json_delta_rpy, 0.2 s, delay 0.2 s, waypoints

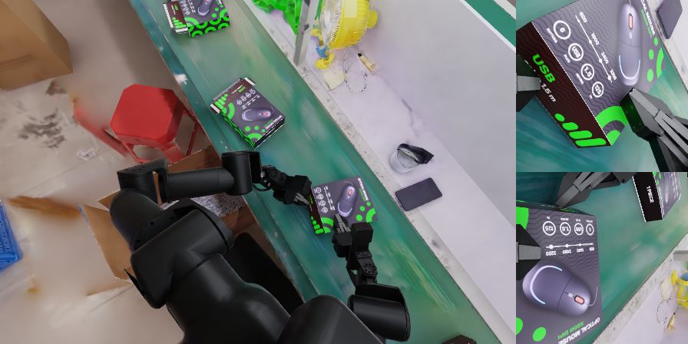R 353 52 76, 45 65 -61, 82 -57 1, 0. L 326 167 28, 31 -67 -67, -91 -42 0, 0. Camera 93 144 920, 20 22 -95, 74 -67 0

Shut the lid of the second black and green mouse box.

{"right": {"position": {"x": -1.0, "y": -1.7, "z": -2.6}, "rotation": {"roll": -0.3, "pitch": 0.3, "yaw": -0.2}}, "left": {"position": {"x": 11.8, "y": -6.6, "z": -1.7}, "rotation": {"roll": 0.0, "pitch": -0.1, "yaw": -0.7}}}
